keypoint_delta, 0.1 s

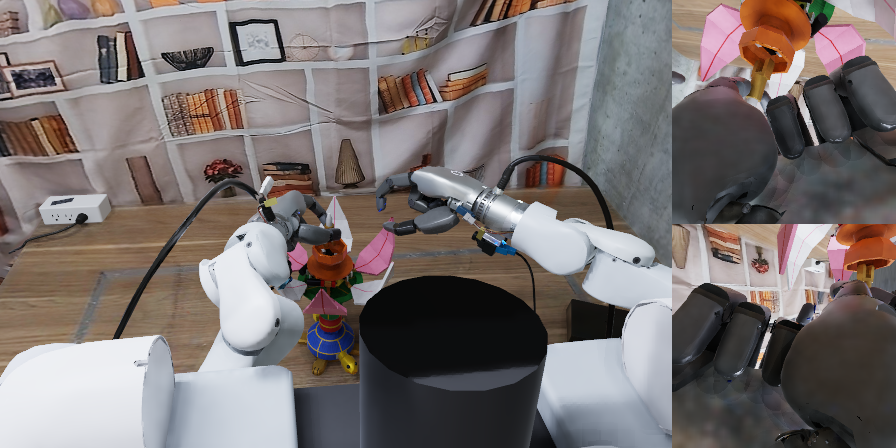R 77 518 725, -72 68 13, 23 41 -88, 23, tips -31 -155 226, -28 -185 226, -7 -148 128, 12 -151 122, 32 -151 116. L -7 531 711, 60 71 36, -55 4 84, 12, tips -37 157 226, -38 178 228, -12 147 136, 10 150 133, 29 151 125. Camera 813, 0 59 81, 100 0 0

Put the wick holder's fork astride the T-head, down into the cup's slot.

R500500500499498504501502497t500499500i500500500 L500506500508500489494500510t500500501i500500500r500500500
